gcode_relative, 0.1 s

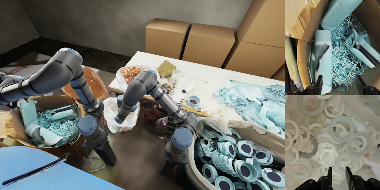R 334 210 -220, -5 7 -100, -87 -50 0, 28. L 90 854 202, 5 17 -98, 97 -26 1, 62. Camera -351 -112 952, 66 10 -74, 15 -99 0

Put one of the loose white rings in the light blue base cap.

T1 G91 G1 X-0.2 Y0.4 Z-5.2 A0.0 B0.0 C0.0 S28.4
T2 G91 G1 X0.0 Y0.0 Z0.0 A0.0 B0.0 C0.0 S62.1
